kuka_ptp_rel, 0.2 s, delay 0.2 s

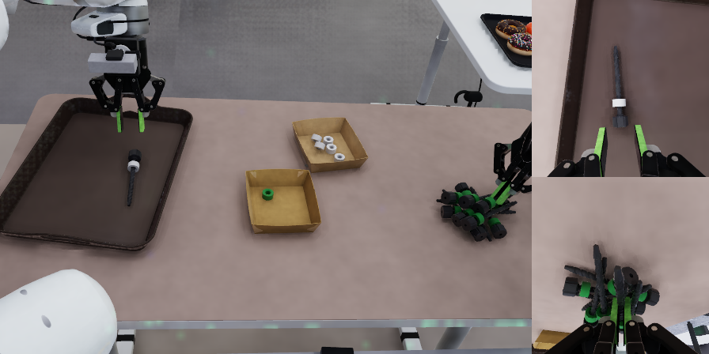R joints 25 -4 -27 -137 25 115 44, 411 -343 51, -25 43 -86, -86 -50 0, 8. L joints 41 33 -56 -95 20 94 161, 558 356 93, -35 -1 -94, -2 100 -1, 35. Camera -256 197 709, 73 -10 -67, -7 -99 8

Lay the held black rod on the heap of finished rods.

R: PTP_REL {A1 -0.02, A2 0.51, A3 0.01, A4 -0.11, A5 0.30, A6 0.43, A7 -0.43}
R: GRIP(0.0)
L: GRIP(35.1)
